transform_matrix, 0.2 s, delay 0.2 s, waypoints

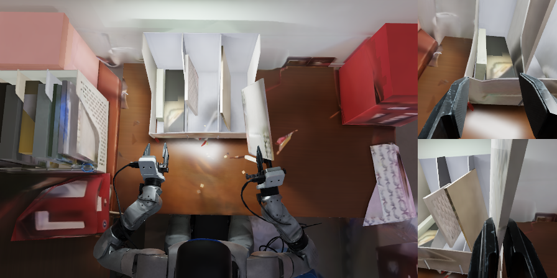R 308 -145 252, 98 18 -1, 18 -98 -8, 5. L 327 161 153, 97 -2 -25, 0 -99 11, 45. Camera 159 -3 1176, 19 0 -98, 1 -100 0
right matrix: 0.025 0.176 0.984 0.308 -0.081 -0.981 0.178 -0.145 0.996 -0.084 -0.010 0.252; gripper: 0.005
left matrix: 0.251 0.004 0.968 0.327 0.110 -0.994 -0.024 0.161 0.962 0.112 -0.250 0.153; gripper: 0.045

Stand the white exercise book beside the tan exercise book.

right matrix: -0.017 0.203 0.979 0.316 -0.067 -0.977 0.202 -0.137 0.998 -0.062 0.030 0.268; gripper: 0.000
left matrix: 0.251 0.003 0.968 0.327 0.111 -0.993 -0.026 0.160 0.962 0.114 -0.250 0.152
